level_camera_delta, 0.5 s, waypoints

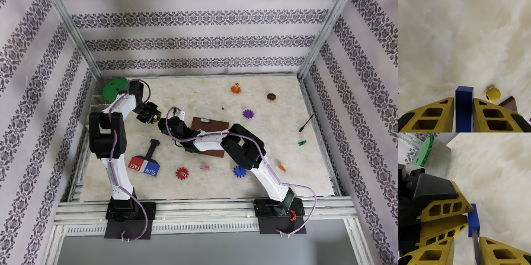R -176 878 564, -60 39 70, 67 72 17, 20. L -213 896 600, 38 90 21, 56 -41 73, 14. Camera 957, -1 87 50, 100 1 0

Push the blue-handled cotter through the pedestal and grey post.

R486518517499499500501 L501500499499500499486
